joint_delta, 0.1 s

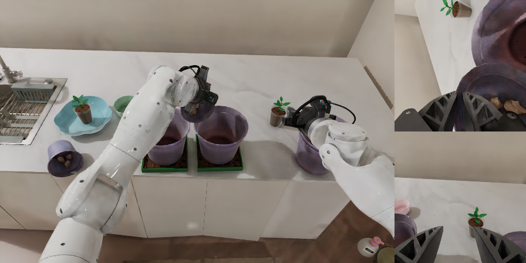R joints -42 -20 49 -101 86 29 -24, 613 -328 305, 92 7 -38, 7 -100 -1, 34. L joints 13 -87 -47 -53 46 1 -62, 695 -56 299, 65 -41 -64, -52 38 -77, 4. Camera 3 1 877, 67 -3 -74, -3 -100 2

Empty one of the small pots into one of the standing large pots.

R500500500500500500500501 L477457514557510496522496
